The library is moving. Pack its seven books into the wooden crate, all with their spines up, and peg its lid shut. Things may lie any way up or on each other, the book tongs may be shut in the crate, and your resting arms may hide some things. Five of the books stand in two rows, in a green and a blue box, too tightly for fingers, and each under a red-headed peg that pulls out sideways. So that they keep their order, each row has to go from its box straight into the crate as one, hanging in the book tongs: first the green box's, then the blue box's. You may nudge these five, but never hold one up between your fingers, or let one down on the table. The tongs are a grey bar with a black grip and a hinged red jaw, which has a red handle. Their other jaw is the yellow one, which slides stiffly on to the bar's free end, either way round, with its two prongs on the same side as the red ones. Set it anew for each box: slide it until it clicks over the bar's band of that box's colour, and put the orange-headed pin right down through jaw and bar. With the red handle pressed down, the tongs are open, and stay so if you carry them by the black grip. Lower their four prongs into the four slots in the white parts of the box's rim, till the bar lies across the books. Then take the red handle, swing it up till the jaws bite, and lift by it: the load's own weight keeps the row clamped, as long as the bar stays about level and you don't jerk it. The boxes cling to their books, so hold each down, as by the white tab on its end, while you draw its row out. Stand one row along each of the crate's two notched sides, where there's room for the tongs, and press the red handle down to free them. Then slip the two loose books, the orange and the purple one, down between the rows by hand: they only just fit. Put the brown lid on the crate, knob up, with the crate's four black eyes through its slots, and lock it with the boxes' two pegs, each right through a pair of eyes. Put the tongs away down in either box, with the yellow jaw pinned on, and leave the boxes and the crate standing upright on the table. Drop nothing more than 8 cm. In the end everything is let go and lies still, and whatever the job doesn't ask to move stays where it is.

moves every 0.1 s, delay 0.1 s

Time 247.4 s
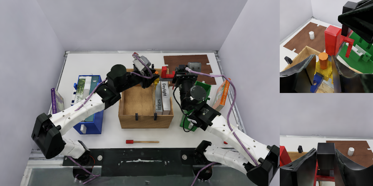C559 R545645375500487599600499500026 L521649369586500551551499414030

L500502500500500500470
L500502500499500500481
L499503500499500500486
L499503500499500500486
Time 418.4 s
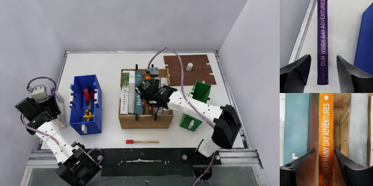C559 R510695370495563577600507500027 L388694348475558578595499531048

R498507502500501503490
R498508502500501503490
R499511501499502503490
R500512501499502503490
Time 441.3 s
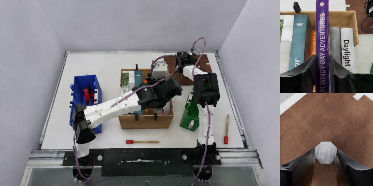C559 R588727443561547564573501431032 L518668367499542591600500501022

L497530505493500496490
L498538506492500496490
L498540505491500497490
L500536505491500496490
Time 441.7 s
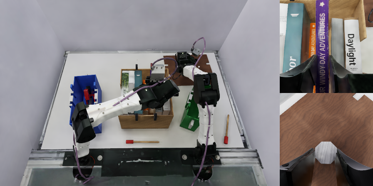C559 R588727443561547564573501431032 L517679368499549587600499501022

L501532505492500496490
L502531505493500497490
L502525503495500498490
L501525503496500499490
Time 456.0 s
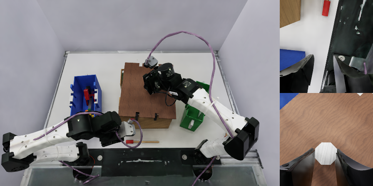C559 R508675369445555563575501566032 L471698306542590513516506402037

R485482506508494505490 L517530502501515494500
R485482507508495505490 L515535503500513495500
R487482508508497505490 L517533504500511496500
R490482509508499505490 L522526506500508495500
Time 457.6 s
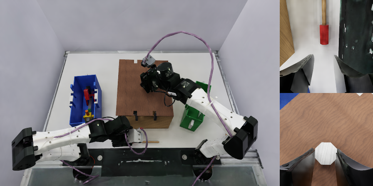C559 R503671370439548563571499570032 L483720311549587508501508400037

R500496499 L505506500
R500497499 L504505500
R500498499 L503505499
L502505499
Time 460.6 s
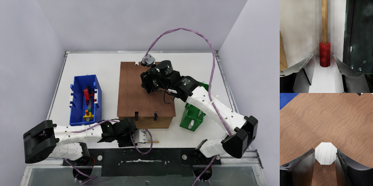C559 R504672369442555559571500570032 L488731312549587506501506400034

R499502501 L502499499
hold
hold
L500499502501499500466
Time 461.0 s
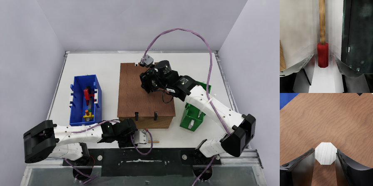C559 R504673369442556559571499570032 L488731311549587505501506400034

L500499502501499500466
L501499501500500500478
L501499501500500500483
L501499500500500500483
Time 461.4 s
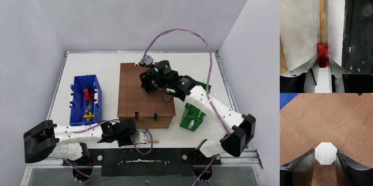C559 R504673369442556559571499571032 L488731312549587506501506400018

L501499500500500500483
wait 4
R500502501
R500505501
R500508501
R501511500
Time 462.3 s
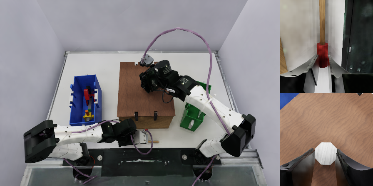C559 R504673369441555560571499571032 L488731312549587506501506400018

R501513499
R502512499
R501511499
R502511499
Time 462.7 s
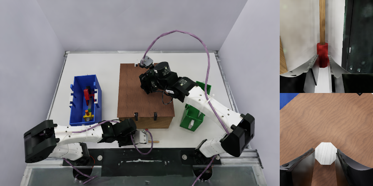C559 R504676369442556559571499571032 L488731312549587506501506400018

R502509499
R502509499
R502509499
R502508498
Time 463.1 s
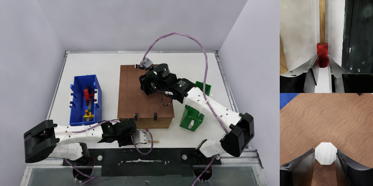C559 R504679370442556559571499570032 L489731312549587506501506400018

R502508498
R502508498
R502506498
R502505498
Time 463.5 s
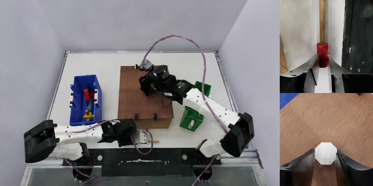C559 R504681370442555560571499570032 L488731312549587506501506400018

R502505498
R502505498
R502505498
R502505498
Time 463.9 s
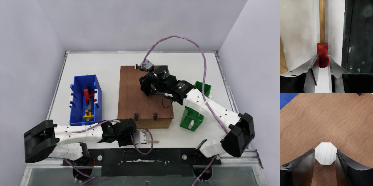C559 R504681370442555560571499570032 L488731312548587506501506400018

R502505498
R502505498
R502505498
R502505499
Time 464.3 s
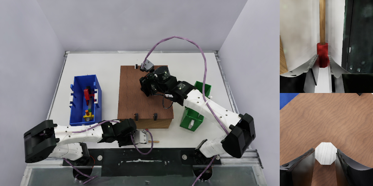C559 R504681370441554560571499570032 L488731312548587506501506400018

R502505498
R502505498
R502505499
R502505499
R501504499
R501504498
R501504498
R501504499
R501504499
R501504499
R501504499
R502504499
R501504499
R501504499
R501503499
R501503499
R501503499499500498527
R501503499499500498527
R501503499499500499525
R498499501
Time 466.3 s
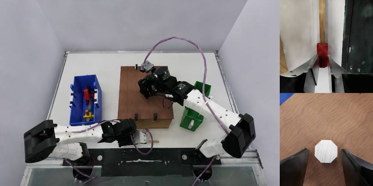C559 R505683369442557559570498571057 L488731312548587506501506400017

R497497502
R497496503
R497496503
R504486496 L499485499
R510474489 L498470498
R522468485500501501500 L492459494
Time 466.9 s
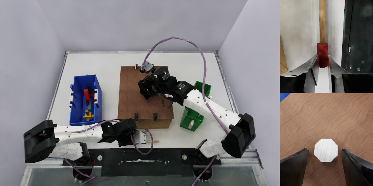C559 R505683368443558558570498571057 L489728312549587506501506400017

R533462482499501501500 L485456490500501502490
R534462484 L478470488499501505490
R539471485498501500500 L470477488497502509490
R541482484496500498500 L465479490497502511490
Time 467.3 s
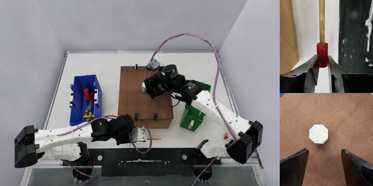C559 R515675365444557560573499568057 L488713310553584507500508400017

R546488483494499497500 L463475491497502511490
R537489485496499497500 L470479493497503508490
R536488482497498498495 L472482496497503508490
R536488481497498498495 L473486499496503508490
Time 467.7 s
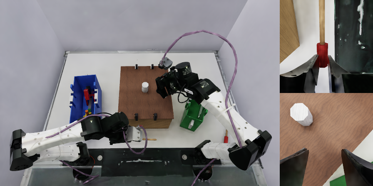C559 R528674364449563559576500565056 L481703308550587506499507400017

R543489481497498498500 L473483501496504508490
R536489484498499498500 L479486500497504506490
R534489482498498498500 L481486500497505505490
R533491479498498499500 L481487500496505505490
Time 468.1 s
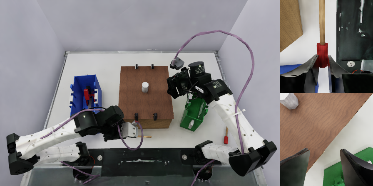C559 R540674361453567558578501562053 L475697310546589505498506400017

R539492478497499499500 L480483503496504504490
R533492481 L485487502497504504490
R530493478498499499495 L486490500497505504490
R530495478498499499495 L486492499496505504490
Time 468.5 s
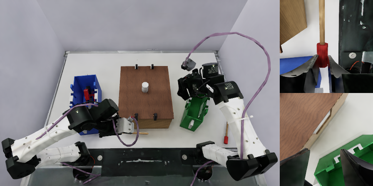C559 R552673358457569558581502558052 L471691312545589505498506400017

R537495476498501499500 L485489502496504503490
R530494479 L489492501497504502490
R527495477500501499500 L490491500497504502490
R526497476500501500500 L489492500497504502490
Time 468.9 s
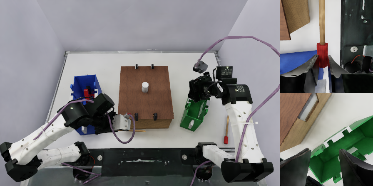C559 R564674354462571559585501552049 L468686313545589504497506400017

R533499474500504500500 L488487503498503501490
R526500477 L491491502498503501490
R523504475499503501495 L491492501498504501490
R522508474498503501495 L490492501498504501490
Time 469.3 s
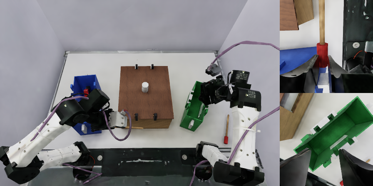C559 R576673350470571564590499544048 L465682315546589506497508400017

R528511472498506502500 L488489503498503500490
R520511475498504502500 L491491502498504500490
R516513475498504503500 L492492502499504499490
R516514475499505504500 L492492503499505499490
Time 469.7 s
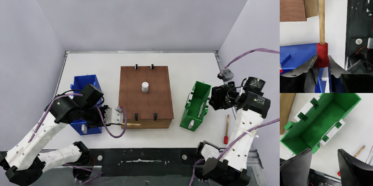C559 R588675345479572566595498532044 L462677318547588509498511401017

R522517473500509504500 L490489506500504498490
R514513479501506504500 L494492504499504498490
R509516480502504504495 L493494504500504498490
R508520481504505504495 L491496505500504497490
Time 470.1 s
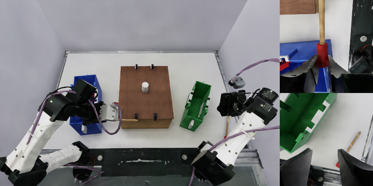C559 R598680339488572568598498518043 L459673320549586512499515401017

R513525477505509504500 L488493509502503496490
R514528476506510503500 L485499513504502498490
R512527479507508502500 L485505515505503499490
R512528481508508501500 L483512517505503501490
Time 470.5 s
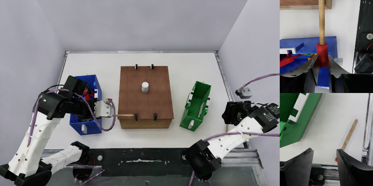C559 R606689330499571570600500501040 L453671325549585520503521402017

R506520488507504501500 L488514513503503501490
R507520488508505499500 L496521509500505500490
R509520488509506498500 L503526506499505499490
R511527483510510499500 L506530505499504499490
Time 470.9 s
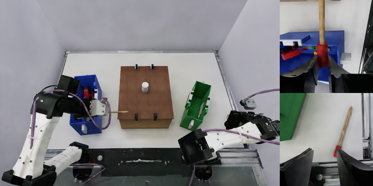C559 R610697324507569572599501489040 L449674329548585523503525403017

R513529481510512498500 L509528505498503499490
R512529483511511496500 L512523505498502498490
R511525487511510496500 L513519505497502499490
R508524492510506496500 L509515503497500499490
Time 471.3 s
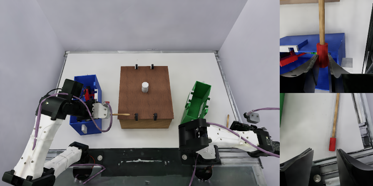C559 R616708315522566572595501470040 L451679329549584522500525403017

R505521498509503496500 L505512502496499500490
R503520502508501496500 L502511502496499500490
R501513504508501497500 L501511501496499501490
R500510506507500497500 L501512500496499501490
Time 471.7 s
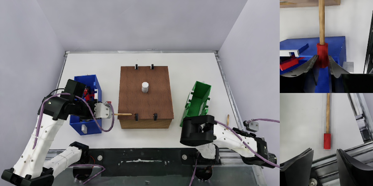C559 R618715313526563573594500466040 L452680330550584523501526403017

R499508507507499498500 L501512500496500501490
R497509508506499499500 L500510500496500501490
R496508508506499500500 L500506500
R496507507506499500500 L500502500
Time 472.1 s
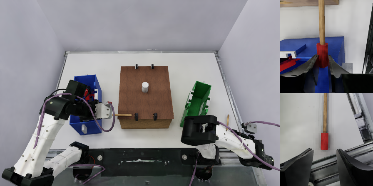C559 R619719312528562573594498466040 L452682330549585521501524403017

R496506508506499500500
R495507508506499501500
R495504508506500501500
R495502508507500501500
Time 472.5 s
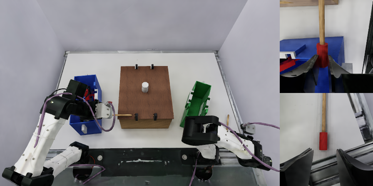C559 R619722312528562573594497466040 L452682330549585521501523403017

R494499508507499501500
R494499509507499502500
R493498509506499502500
R493498509506499502500
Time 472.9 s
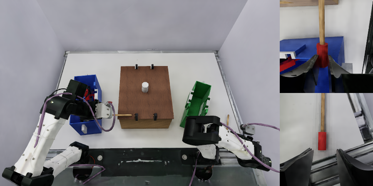C559 R619722312529561573594497465040 L452682330549585521501523403017

R493498508506499502500
R494498506504500501500
R496498504503500501500
R496499502
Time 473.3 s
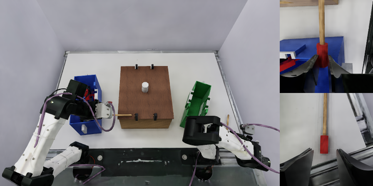C559 R619721314529558576594498466040 L452682330549585521501523403017

R497499501
R498500500
hold
hold
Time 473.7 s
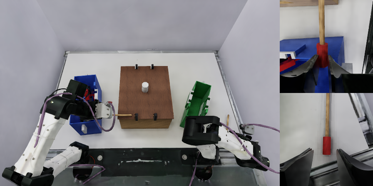C559 R618721315528558577594500466040 L452682330549585521501523403017

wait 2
R501510501499501500495 L502501499
R502518502499501501495 L504502498500499499490
R503521502 L504503498
R508518501 L506503499
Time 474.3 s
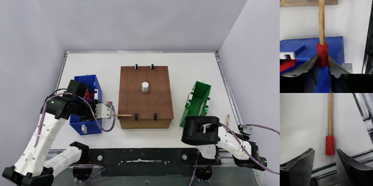C559 R616725316527558577594503465036 L453683329549585519500522402017

R510515501497501498500 L506501502
R510514501497502498500 L506500502501497499490
R509512500497502498500 L504499503501496499490
R510511498497502498500 L502499503501496500490
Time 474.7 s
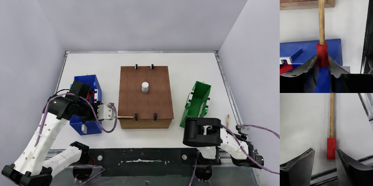C559 R616729317527557578594503465036 L455684328550585517500520402017

R510510498497502498500 L500499504501496500490
R509511499497501498500 L499499504502497500490
R508512500497501499500 L499499504502497501490
R508509499497501499500 L499499504502497501490
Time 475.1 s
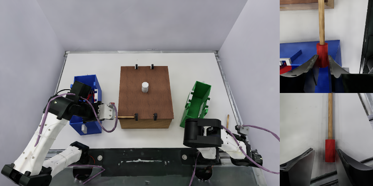C559 R617731318528557577594502465036 L455684328550585517501520402017

R508506498496501499500 L498498504502497501490
R508504497496501498500 L498499503
R506504497496501499500 L498499502
R505504496497501499495
